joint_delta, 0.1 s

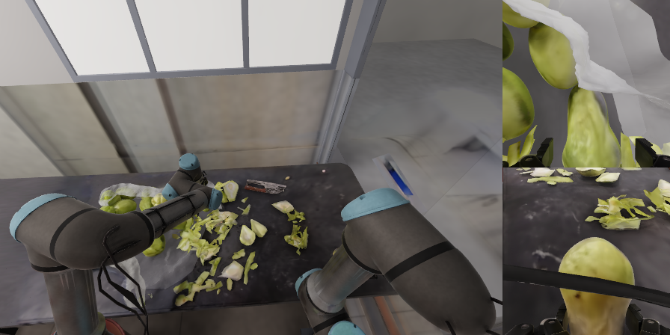R joints 14 -84 133 -105 -69 28, 283 -484 41, 23 60 -77, 93 -36 0, 65. L joints 64 -63 100 -133 -85 87, 641 165 75, 15 3 -99, 91 -39 12, 87. Camera -44 -50 974, 70 -5 -71, -8 -100 -1

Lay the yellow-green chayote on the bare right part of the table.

R500520507473500500460 L526494560374450526501
